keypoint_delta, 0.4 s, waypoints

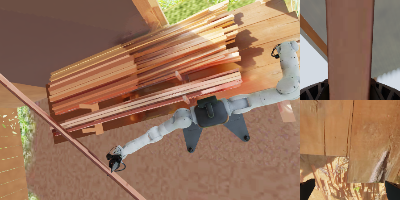R 593 1561 452, 41 91 10, -25 0 97, 78. L -623 1045 -382, 19 -93 -32, -74 8 -67, 31. Camera 1797, -32 94 8, 95 32 0

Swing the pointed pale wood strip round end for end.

R500500500501500496499500505 L499514545544483599484496567
